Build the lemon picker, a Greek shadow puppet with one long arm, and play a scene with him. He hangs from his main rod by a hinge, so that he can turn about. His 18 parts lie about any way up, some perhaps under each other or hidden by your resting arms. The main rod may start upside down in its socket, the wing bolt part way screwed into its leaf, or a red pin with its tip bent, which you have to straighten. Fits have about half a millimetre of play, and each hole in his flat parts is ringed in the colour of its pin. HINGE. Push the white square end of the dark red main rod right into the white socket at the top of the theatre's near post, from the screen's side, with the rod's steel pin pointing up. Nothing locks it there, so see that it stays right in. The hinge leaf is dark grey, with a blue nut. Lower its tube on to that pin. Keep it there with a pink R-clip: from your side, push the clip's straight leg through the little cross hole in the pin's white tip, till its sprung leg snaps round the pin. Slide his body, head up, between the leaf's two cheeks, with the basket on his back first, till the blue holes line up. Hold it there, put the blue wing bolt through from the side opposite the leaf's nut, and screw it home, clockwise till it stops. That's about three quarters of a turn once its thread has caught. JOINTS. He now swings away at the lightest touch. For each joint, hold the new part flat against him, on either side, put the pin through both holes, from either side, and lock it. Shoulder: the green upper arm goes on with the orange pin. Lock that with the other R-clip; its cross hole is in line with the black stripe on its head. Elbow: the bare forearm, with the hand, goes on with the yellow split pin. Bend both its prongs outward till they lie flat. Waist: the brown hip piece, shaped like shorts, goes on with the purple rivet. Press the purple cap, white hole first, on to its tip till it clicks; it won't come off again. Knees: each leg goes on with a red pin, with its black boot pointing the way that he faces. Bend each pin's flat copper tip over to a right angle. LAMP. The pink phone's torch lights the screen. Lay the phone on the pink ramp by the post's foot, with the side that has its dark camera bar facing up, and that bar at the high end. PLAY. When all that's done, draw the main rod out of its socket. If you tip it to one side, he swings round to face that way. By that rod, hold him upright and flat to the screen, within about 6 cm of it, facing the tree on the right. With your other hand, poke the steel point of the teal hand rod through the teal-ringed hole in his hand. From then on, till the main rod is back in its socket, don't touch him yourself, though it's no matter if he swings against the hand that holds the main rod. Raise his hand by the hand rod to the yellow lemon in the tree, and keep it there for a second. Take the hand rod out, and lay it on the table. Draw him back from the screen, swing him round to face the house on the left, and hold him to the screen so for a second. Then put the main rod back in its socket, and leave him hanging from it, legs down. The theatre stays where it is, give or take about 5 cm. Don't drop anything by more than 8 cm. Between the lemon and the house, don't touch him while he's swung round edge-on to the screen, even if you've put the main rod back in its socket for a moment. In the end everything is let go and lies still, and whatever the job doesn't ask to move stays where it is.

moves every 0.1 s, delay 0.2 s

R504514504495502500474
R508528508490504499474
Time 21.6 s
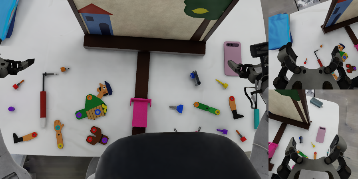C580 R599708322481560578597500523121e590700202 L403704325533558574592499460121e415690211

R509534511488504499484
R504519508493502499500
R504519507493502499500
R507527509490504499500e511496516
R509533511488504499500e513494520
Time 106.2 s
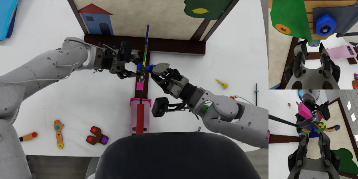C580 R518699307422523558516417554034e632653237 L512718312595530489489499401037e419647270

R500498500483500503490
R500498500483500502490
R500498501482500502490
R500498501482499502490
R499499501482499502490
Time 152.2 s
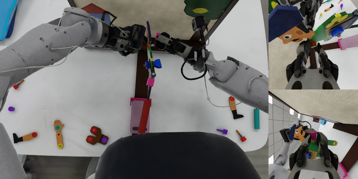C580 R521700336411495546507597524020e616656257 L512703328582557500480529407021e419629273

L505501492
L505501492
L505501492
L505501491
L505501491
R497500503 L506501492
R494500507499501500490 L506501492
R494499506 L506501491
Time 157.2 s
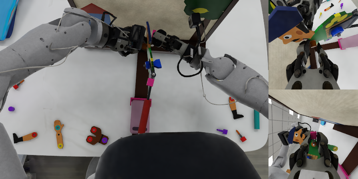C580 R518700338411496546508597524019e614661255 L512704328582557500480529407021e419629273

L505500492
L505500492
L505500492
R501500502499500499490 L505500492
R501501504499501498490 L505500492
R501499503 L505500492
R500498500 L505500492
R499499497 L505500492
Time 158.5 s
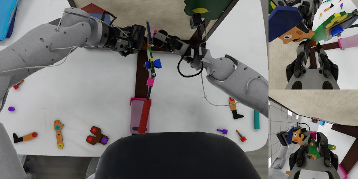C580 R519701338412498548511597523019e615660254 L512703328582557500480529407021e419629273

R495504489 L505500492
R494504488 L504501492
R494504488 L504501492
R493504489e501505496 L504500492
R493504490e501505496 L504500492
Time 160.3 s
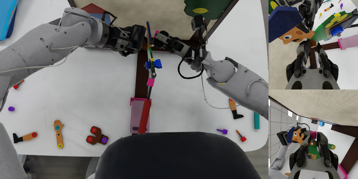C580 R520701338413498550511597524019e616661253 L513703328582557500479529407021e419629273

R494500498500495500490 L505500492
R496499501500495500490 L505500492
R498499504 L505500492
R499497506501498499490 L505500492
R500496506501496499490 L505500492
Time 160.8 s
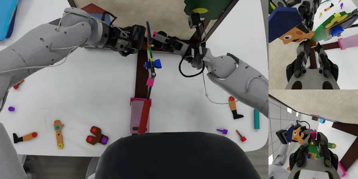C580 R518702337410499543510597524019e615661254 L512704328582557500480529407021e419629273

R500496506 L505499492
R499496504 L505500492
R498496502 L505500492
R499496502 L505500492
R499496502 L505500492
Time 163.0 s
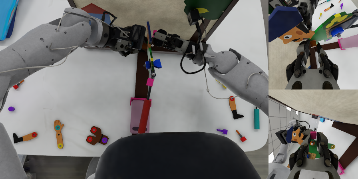C580 R518701338408499539510596525019e613661256 L512703328582557500480529407021e419629273

R499500494e503506494 L504500491
R499501493e503506493 L504500492
R499503493 L505500492
R499503493 L505500492
R499503494 L505500492
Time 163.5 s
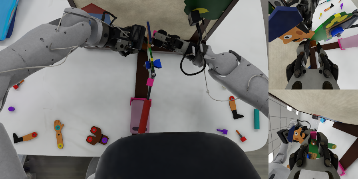C580 R518700337408498540509596526019e614662254 L512703328582557500480529407021e419629273

R499503496 L505500492
R499503497 L505500492
R499503497 L505500492
R499503496 L505500492
R499503497 L505500492
R499503497 L505500492
R499503497 L505500492
R499503497 L505500492
R499502497 L505500492
R499502498 L505500492
R499502498 L505500492
R499502498 L505500492
R500502498 L505500492
R500502498 L505500492
R499502498 L505500492
R499502498 L505500492
R499502498 L505500492
R500502498 L505500492
R500501501 L505500492
R500500504 L505500492
R500500504 L505500492
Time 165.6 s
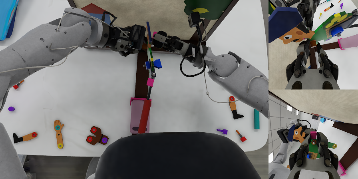C580 R518700336409498540509596526019e615662254 L512703328582557500480529407021e419629273

R502499506 L505500492
R503498509501500500490 L505499492
R503497509 L505499492
R504497511 L506499492
R504496512 L506499492
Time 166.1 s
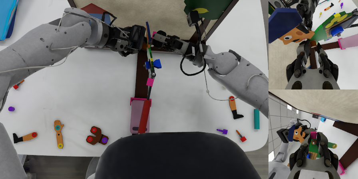C580 R518701337407498538509596526019e613663255 L512704328582557500479529407021e419629273

R503495510 L505499492
R502493509 L505499492
R503493509 L505499492
R503493510 L505499492
R503493510 L505500492
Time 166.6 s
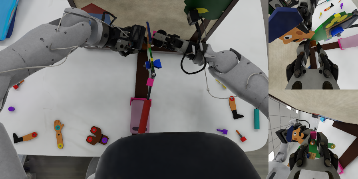C580 R518702338407499537509596525019e613663255 L512704328582557500480529407021e419629273

R503493510 L505500492
R503493510 L505499492
R503493510 L505499492
R503493510 L505500492
R503493510 L505500492
R503493510 L505499492
R503493510 L505499492
R503493510 L505500492
R503493510 L505500492
R503493510 L504500493
R503493510 L504500494
R503493510 L503500495
R503493510 L503500495
R504493510 L503500495
R504493510 L503500495
R504493510 L503500495
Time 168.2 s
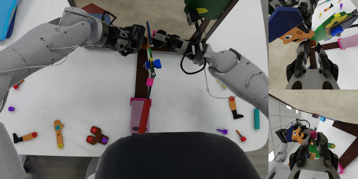C580 R518702338407499537509596525019e612663255 L512704328582557499479529407021e419629273

R504493510 L503500495
R504493510 L503500495
R504493510 L503500495
R504493510 L503500495
R504493510 L503500495
R504493510 L503500495
R503493510 L503500496
R504493510 L503500496
R504493510 L503500495
R503493510 L503500495
R505493511501505501490 L502500496
R506492512501509501490 L502500497
R508492511501511501490 L501500498
R508493507501510501490 L501500499
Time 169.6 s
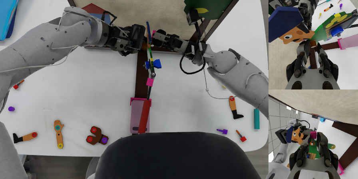C580 R518702338408499538510596525019e612663255 L512704328582557499479529407021e420629273

R505495504500507501490 L500501499
R504495504500505501490 L500501500
R503496505501504500490
R502496504
R502496503
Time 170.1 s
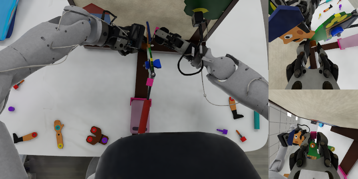C580 R520700341414499551513596524019e616662253 L512703328583556498478528407021e420629273

R503496504
R503496504
R502497504
R501497503
R501497502
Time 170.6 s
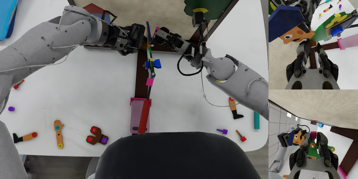C580 R520700341415499552513596524019e616662253 L512703328583556498478528407021e420630273

R500498501
hold
hold
hold
L500500500500493500490
L500500500500487500490
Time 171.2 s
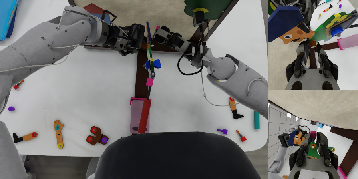C580 R520700341415498552513596525019e616662253 L512703328583556498478528407021e419629273

L499498498500486499490
L500496499500485499490
L500496500500485500490
L500496500500486500490
L501495500500492499490
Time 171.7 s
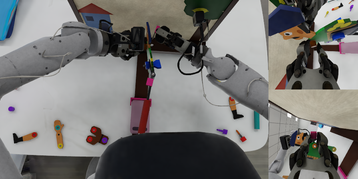C580 R520700342415498553513596525019e616662253 L512705328580557517501528404021e413629270

L501496500e495504497
L501497501e497504498
L501497501
L500497501
L500497501
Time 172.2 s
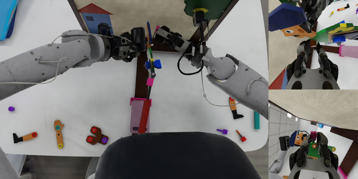C580 R520700342415498553513596525019e616662253 L512704328579557525510527404019e410630268

L501498501
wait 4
L499500501500504499490
L499500502500508499490
L498501503501509499490
L497501503501509499490
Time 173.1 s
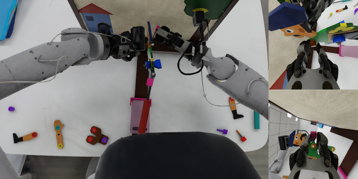C580 R520700342415498553513596525019e616662253 L512703328580556523508527404019e410630268

L496502504501508500490
L496502504501508500490
L496502504501509500490
L496503504501508500490
L497503504501508500490
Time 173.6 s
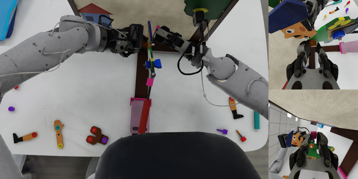C580 R520700342415498553513596525019e616662253 L512702329585553507490529405019e415630271

L496502504501508500490
L496502505501508500490
L496502504501508500490
L496503503501504500490
L497503503
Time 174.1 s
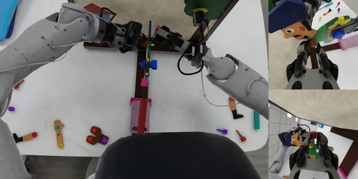C580 R520700342415498553513596525019e616662253 L512701329586551494475531408019e421632274

L497503502
L497503501
L497503501
L497503501
L498502501
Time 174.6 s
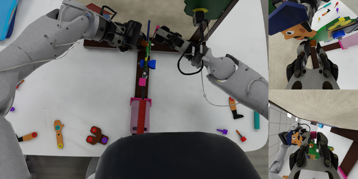C580 R520700342415498553513596525019e616662253 L512701330586551492473531409019e423632274

L498501501
hold
hold
hold
hold
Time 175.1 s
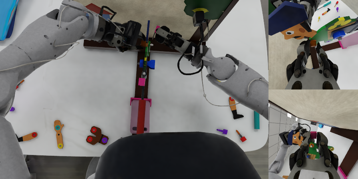C580 R520700342415498553513596525019e616662253 L511702330585551492473531409019e423632274

L500500499
L500500497
L500500495
L500499495
L500499495
L501499495
L501499495e501493501
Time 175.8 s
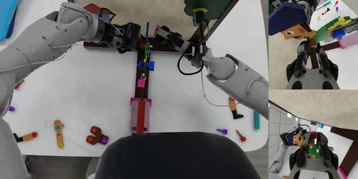C580 R520700342415498553513596525019e616662253 L511702329585551492473531409019e421632274

L501499495e501492501
L500500494
L501500494
L500499496
L500499498
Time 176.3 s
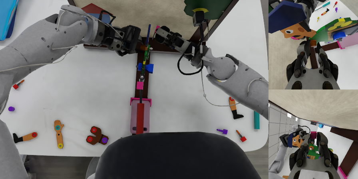C580 R520700342415498553513596525019e616662253 L511702327586551493473532409019e420630274

L501500498
L501500498
L501500498
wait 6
R500498498501496500490 L502500499
R499496496503492499490 L504500499
R501496499502495499490 L503500499
R500496499502495499490 L504500499
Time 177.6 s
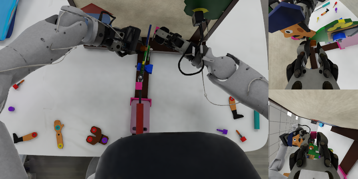C580 R520699340413498549512596526019e616662253 L511702326585551493473531409019e420630273

R499496496503492499490 L505500499
R500497499502495499490 L504500499
R500497499502495499490 L502499500
R499495496503492499490
R500496500502495499490
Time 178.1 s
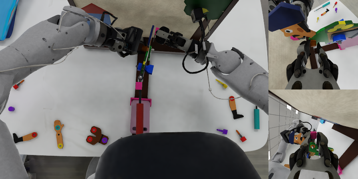C580 R520698338408498538511594531019e615661255 L512702326585552493473531409019e421630274

R500500500500500500490 L500500500
R500500500
hold
hold
hold
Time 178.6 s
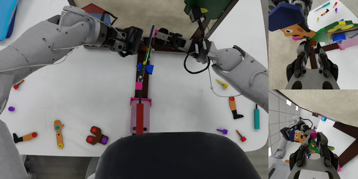C580 R519697337406498534510594533019e614661255 L512702326585552493473531409019e421630274

R500501499500499500490
R499502498
R499503497500499499490
R498504496
R497504495
R498504495500499499490
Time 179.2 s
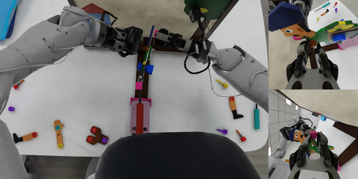C580 R519698336406499533510594533019e614661255 L512702326585551493473531409019e421630274

R498504495
R499504496
R499503495e501506495
R500504494e502507494
R499503493
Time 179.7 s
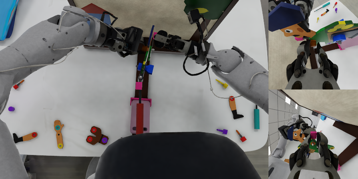C580 R518699335405499532511594534019e614661255 L512702326585551493473532409019e421630274

R499503494
R499503494
R499504492
R498505491
R497506490
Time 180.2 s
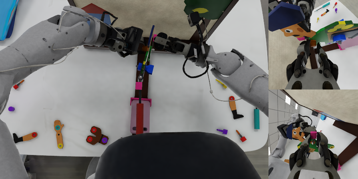C580 R518699333406499533511594533019e615662253 L512702326586551493473532409019e421630274

R497506490
R497506490
R497505491499497499490
R496505491499497499490
R496505491
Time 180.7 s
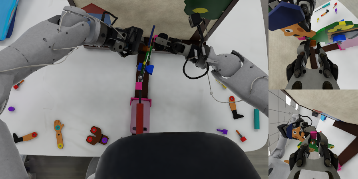C580 R519699333406499534511594533019e616662252 L513702325586551492473532409019e421630274

R496505492
R496505492
R497505492
R497505492
R497505492
R496505492
R496505492
R497505492
R497505492
R496504494
R495504496
R496504496
R497503496
R498503496
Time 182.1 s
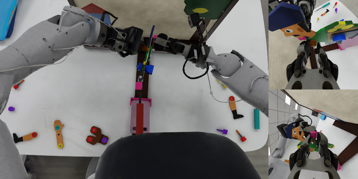C580 R518699333406499533511594533019e616662253 L512702326585551493473532409019e421630274

R498502496
R498502497
R498502497
R498502497
R499501499
hold
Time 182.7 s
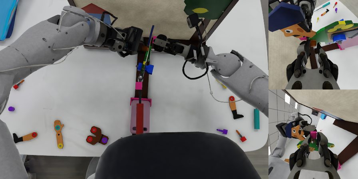C580 R518700332405500532511594533019e616663253 L512702326585551493473532409019e421630274

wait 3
R500501499
R499501498
R499501497
R499501496
R499501497
hold
hold
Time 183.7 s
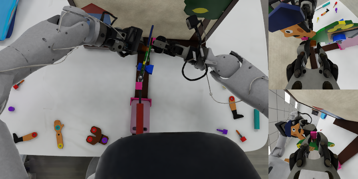C580 R517700331405500532511594533019e616663252 L512702326585552493473531409019e421630274

hold
R500500499500500500514 L501500500500500500514
R500500499500500500514 L501500500500500500514
R500500500500500500511 L500500500500500500511
R502500502 L498500502
R502500502 L498500502
R501500502 L499500501
